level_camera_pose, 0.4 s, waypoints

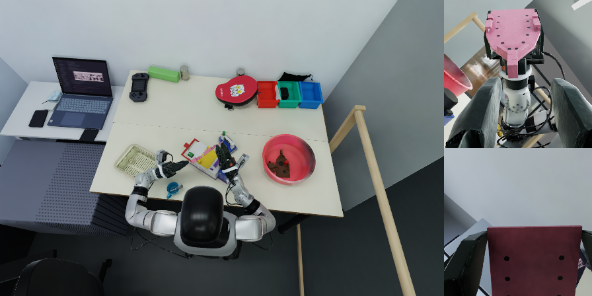R 8 805 436, -38 -48 79, 26 76 59, 68. L -139 881 390, 89 -44 15, -26 -74 -62, 35. Camera 1083, 2 88 47, 100 -2 0
R502701359462452579526576559068 L465720348589456515474426438035

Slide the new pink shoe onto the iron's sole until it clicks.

R502700358461449577525575562055 L465721348589457515474425439034
